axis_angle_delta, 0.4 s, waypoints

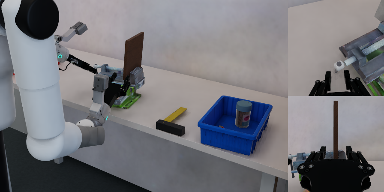R 506 -45 122, 89 18 41, 23 -97 -8, 43. L 555 142 97, 79 -18 -58, -22 -98 0, 25. Camera -476 -856 609, 74 54 -40, 59 -81 0

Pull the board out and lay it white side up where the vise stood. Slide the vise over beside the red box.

right position: 3.7 0.8 1.9; rotation: 0.19 -0.57 0.80 0.6; gripper: 4.2
left position: 2.9 -0.7 -2.5; rotation: 0.03 -0.04 1.00 1.1; gripper: 2.5
